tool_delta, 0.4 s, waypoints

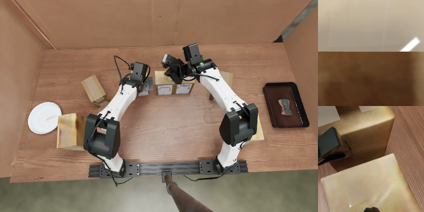R 30 719 412, -67 70 25, 33 -3 94, 0. L -111 801 401, -3 87 50, 100 0 6, 93. Camera 908, -1 95 32, 100 1 0

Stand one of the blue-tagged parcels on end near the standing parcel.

R485500514502496504500 L507501465499498501501
